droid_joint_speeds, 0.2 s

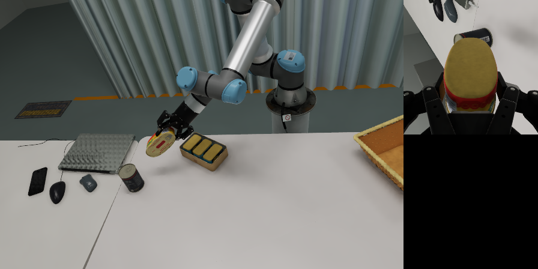R joints 95 -108 -96 -197 -61 -59, 619 -201 190, 71 -42 -57, -41 40 -82, 67. Camera 1020 538 954, -44 -56 -70, -63 75 -20

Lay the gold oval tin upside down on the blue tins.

[0.54, -0.20, 0.04, -0.87, 0.91, 0.00, 0.71]
